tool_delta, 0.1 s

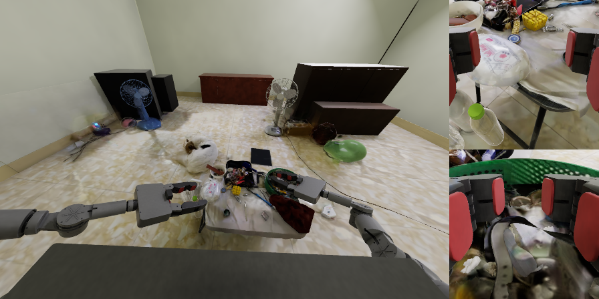R 382 734 612, -61 36 71, 76 1 64, 53. L -140 627 392, 72 50 47, 52 5 -85, 106. Base. Camera 775, 0 62 79, 100 -1 0

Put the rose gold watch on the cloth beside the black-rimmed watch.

R500500500500500500519 L500500500 B500500500
